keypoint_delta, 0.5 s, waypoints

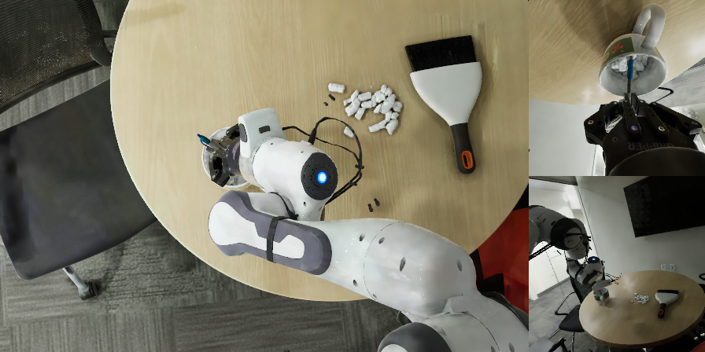R -108 1296 267, -52 80 30, -49 0 -87, 14. Camera 1402, -1 99 16, 100 1 0

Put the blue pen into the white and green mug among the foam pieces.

R499497500497502491507502509
